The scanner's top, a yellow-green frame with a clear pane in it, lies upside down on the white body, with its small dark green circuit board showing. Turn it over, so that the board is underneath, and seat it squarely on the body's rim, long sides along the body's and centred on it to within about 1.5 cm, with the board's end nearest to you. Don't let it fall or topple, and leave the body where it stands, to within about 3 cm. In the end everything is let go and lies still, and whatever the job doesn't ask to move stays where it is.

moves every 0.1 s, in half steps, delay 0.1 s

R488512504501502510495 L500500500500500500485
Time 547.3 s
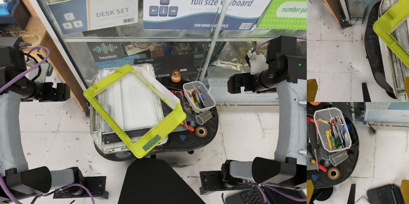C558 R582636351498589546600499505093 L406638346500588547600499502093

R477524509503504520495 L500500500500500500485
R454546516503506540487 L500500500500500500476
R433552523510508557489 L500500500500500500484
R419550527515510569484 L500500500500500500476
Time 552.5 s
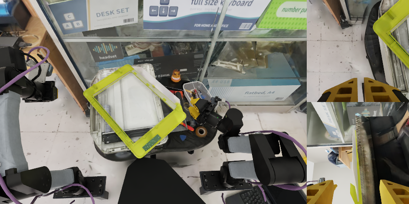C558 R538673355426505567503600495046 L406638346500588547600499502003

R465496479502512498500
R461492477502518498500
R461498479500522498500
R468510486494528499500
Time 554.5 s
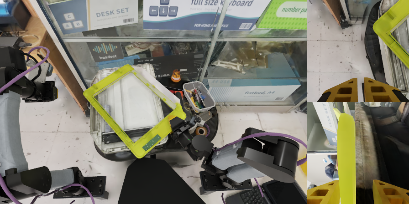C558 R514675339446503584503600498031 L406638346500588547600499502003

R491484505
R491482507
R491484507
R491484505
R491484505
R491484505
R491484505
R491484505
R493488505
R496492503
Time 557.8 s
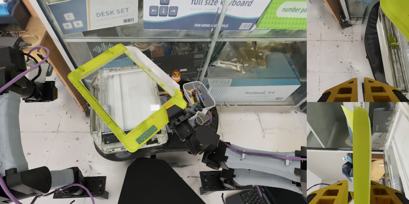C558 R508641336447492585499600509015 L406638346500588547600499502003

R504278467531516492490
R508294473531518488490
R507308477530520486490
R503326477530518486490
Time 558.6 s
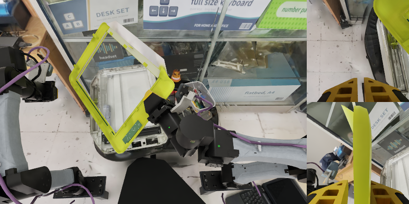C558 R495606326451497587554577533015 L406638346500588547600499502003

R503356479524514487490
R502370482524514485490
R500384484524514483490
R496400486523512479490
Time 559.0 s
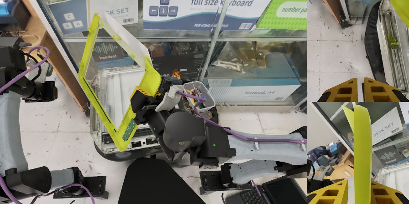C558 R488595322454497589574555540015 L406638346500588547600499502003

R494410487523512477490
R492418489523510475490
R492424489523510473490
R493430491522510471490
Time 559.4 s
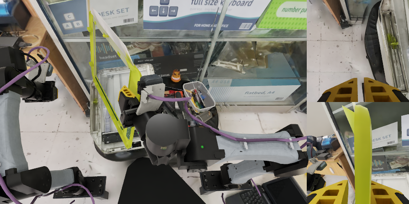C558 R482591320457498590587527542014 L406638346500588547600499502003

R493436493522510469490
R494442497524508467490
R494446499523508465490
R494452501523508463490
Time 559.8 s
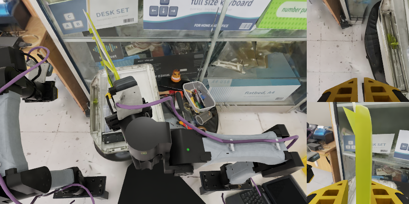C558 R476590318460499592592497540014 L406638346500588547600499502003

R492454501523508461490
R494460501523506459490
R494466501522506457490
R496474501522506455490
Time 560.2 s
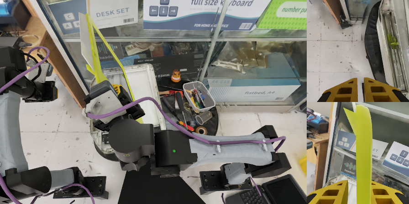C558 R471590318463499593588467535014 L406638346500588547600499502003

R494478501522506451490
R496488501521506449490
R496494501521506449490
R498508500521506445490
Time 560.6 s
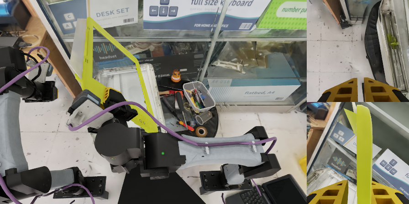C558 R467593318465500594575440528015 L406638346500588547600499502003

R498520502521506443490
R494540503520506441490
R490558503520506437490
R486574502519504435490
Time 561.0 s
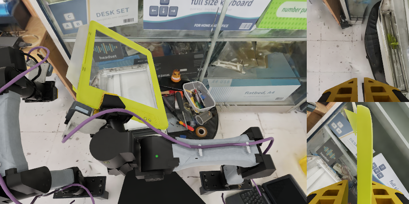C558 R465599318467502594555419521015 L406638346500588547600499502003

R484580502519502435490
R486598502518502437490
R486608502518500437490
R488612502515500446490
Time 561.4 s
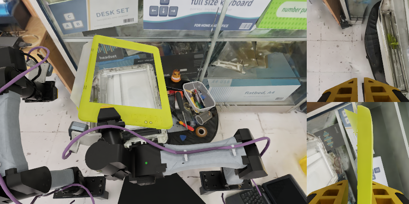C558 R462617318468505594525404514015 L406638346500588547600499502003

R488610502512498456490
R488594502510498468490
R488580502507500479490
R492558503507502489490
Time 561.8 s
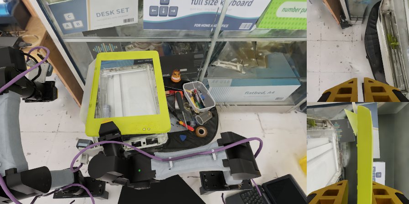C558 R459638317467510594501401510015 L406638346500588547600499502003

R497546504507504493490
R503528506506504497490
R505516505506506499490
R509498507506506501490
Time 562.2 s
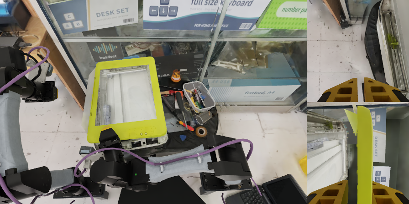C558 R456649317465511593496401510015 L406638346500588547600499502003

R511488507506508501490
R513484506506508499490
R513484506506508497490
R513484506508508497490
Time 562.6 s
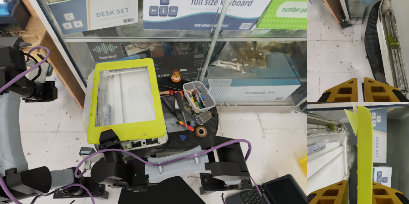C558 R456650317464510593498401510015 L406638346500588547600499502003

R513484506508508497490
R513484506506508497490
R515486508505508495490
R515488508505508495490
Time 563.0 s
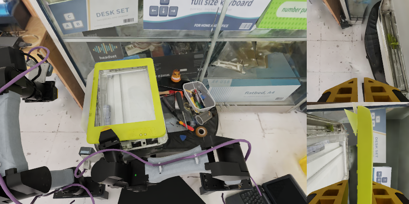C558 R456650317464510593499401510015 L406638346500588547600499502003

R515488508505508495490
R515490510505508495490 L511504519
R516494514505506495490 L523508535
R519500518506504497490 L542518569
R519506522506502497490 L550522598
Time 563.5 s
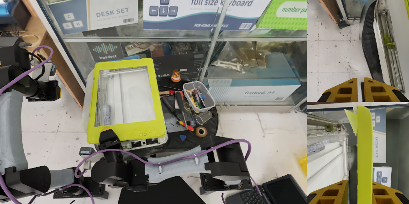C558 R456651317464510593498401510015 L409639348502589545600498499003

R518510526506502499490 L552522616506492503500
R516508528506500503490 L551516622510490503500
R516508530506502503490 L549512625515488504500
R514512528506504503490 L547512625517488504500
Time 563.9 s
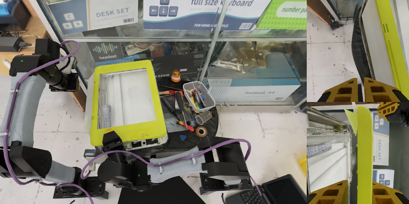C558 R457656318461510591497401510015 L421647363504591540600498497003

R511508523506506503490 L547524621514488502500
R508508517506506503490 L546534619514488502500
R508506515504504503490 L538540602514490502500
R510504515504506503490 L530542587514490502500
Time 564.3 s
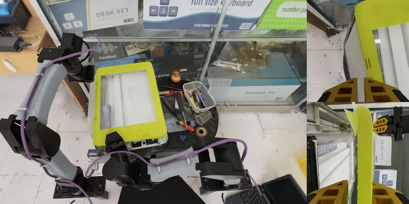C558 R457662319461510591497400509015 L430656379502591541600498498003

R510500515504506503490 L515532563514492502500
R510498515504506503490 L506532544512492502500
R510496515504506503490 L500536528508494503500
R510494515504504501490 L499538522506494503500
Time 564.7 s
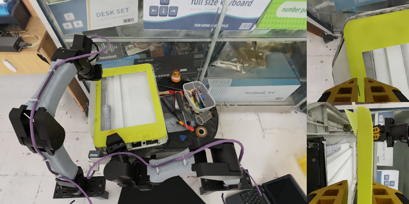C558 R457664319460510591498400509015 L433662386502590544600498500003

R508496513502504502490 L499532520506496503500
R508498513 L499526520508496503500
R506500513501502504490 L498526514508496503500
R506502511 L497526508508496503500
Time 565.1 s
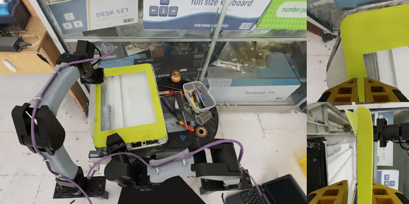C558 R457664319460509591498400509015 L433668386502590543600498500003

R506502511 L496530501506496503500
R506502511 L493542491504496503500
R506502511 L493542491
R506502511 L493542491495496505500
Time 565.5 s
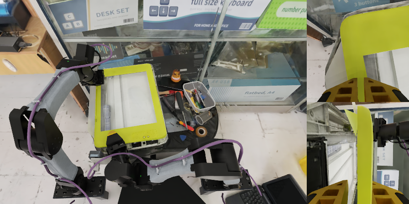C558 R457665319460509591498400509015 L433669386502587550600497500003

R506502511 L493542491489496506500
R506502511 L493542491488496504500
R506500511 L493542491488496504500
R504500512 L493542491489496506500
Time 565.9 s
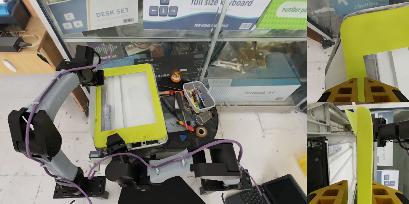C558 R457665319460509591498400509015 L433669386502586551600497500003

R504498512 L493542491489496506500
R504498512 L493540491489496506500
R503498510 L493542491489496506500
R504498512 L493540491489496506500
R504498512 L493540491489496506500
R503498510 L493540491489496506500
R503498510 L493540491488496504500
R504498512 L493540491489496506500
R504498512 L493540491489496506500
R503498510 L493540491489496506500
R503498510 L493540491489496506500
R504498512 L493540491489496506500
R503498510 L493540491488496504500
R504498512 L493540491489496506500
R503498510 L493540491489496506500
R504498512 L493542491489496506500
R504498512 L493540491489496506500
R503498510 L493540491488496504500
R504498512 L493540491488496504500
R503492506498502502514 L493540491488496504500
R502488502498502502508 L493540491489496506500
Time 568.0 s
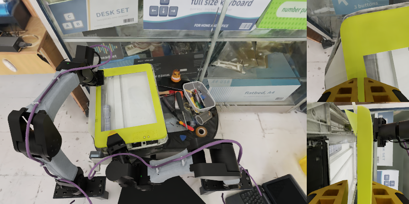C558 R457665319460509591498400508015 L433669386502586551600497500003

R504486497498500502509 L493540491489496506500
R505484491 L493538491488496504500
R506484473499496504500 L491538491488496504500
R511486458499492504500 L493538491489496506500
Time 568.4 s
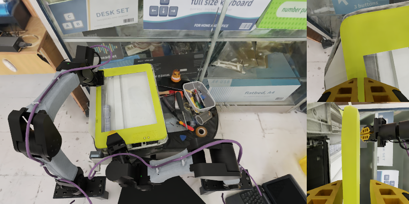C558 R457665319460509591497400508025 L433669386502586551600497500003

R514488440499488504500 L493538493489496506500
R516490421499484504500 L493538493488496504500
R514494421499484504500 L491538493488496504500
R509498430497484504500 L493538493489496506500
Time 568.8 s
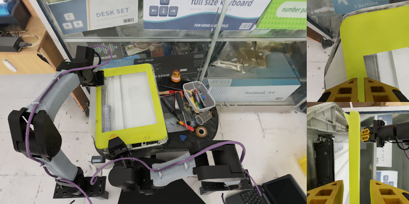C558 R459666314457508590497400508025 L433669386502586551600497500003

R508506442497486504500 L493538493488496504500
R507514447496486503500 L493536493488496504500
R508512440496484501505 L493538493488496504500
R509512434496482499505 L493538493488496504500
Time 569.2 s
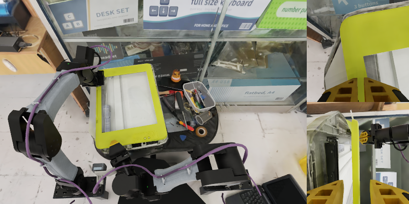C558 R460665309454507588500400507025 L433669386502586551600497500003

R514502427496480497517 L496508497488496504500
R517480431496482499514 L498474500488496504500
R516466453496488503508 L500464502492496503500
R520456467496492501517 L488430485497498504500
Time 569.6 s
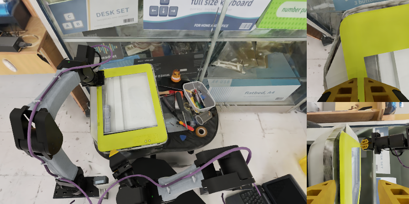C558 R461665298446507584500400508043 L433669387502588548600498501003

R522456471499492494517 L475412461495498505500
R519466473501492490519 L466414456495498505540
R515470478501494490511 L466424458499498504540
R510482485501496490505 L462444457498498502528
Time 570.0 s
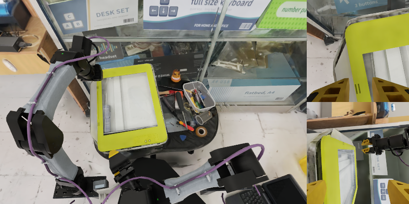C558 R463657295443506582503400509066 L433659385501588547600498501031

R508490487500498488500 L467452462498500502508
R506486487499498492500 L474452471502500502505
R506480487 L481450478
R506476487 L481450478506502501500
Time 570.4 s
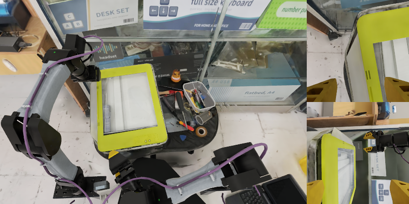C558 R463657294443507582499400508069 L428657381499590544600500502049

R507476489 L481448480506502499500
R506478487 L481448480508500499500
R507480489 L485450482508500499500
R507482489 L490456485508502499500
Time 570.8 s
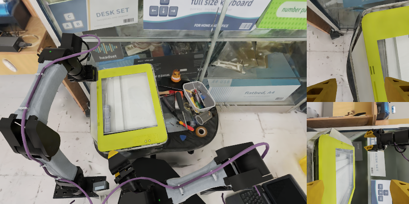C558 R463655294442508581499400508069 L426654379499590544600500503049

R507482491 L492460489506502499500
R507484491 L493464491508502499500
R507484491 L493464491508502497500
R507482491 L493468491506502497500
